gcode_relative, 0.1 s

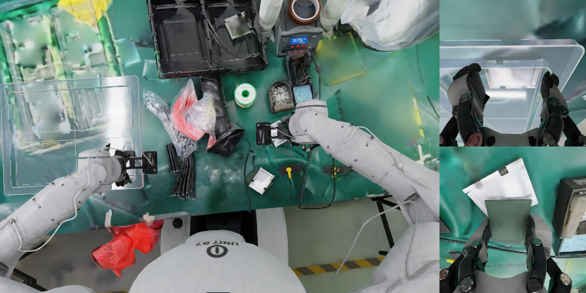R 364 -225 23, 0 1 -100, 100 3 0, 51. L 245 311 18, 0 0 -100, -100 -5 0, 77. Camera 287 -13 977, 3 2 -100, -1 -100 -2

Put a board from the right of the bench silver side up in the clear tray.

T1 G91 G1 X-0.6 Y-0.1 Z11.4 A0.2 B0.0 C0.0 S10.7
T2 G91 G1 X0.1 Y0.0 Z12.3 A0.0 B0.0 C0.0 S76.8
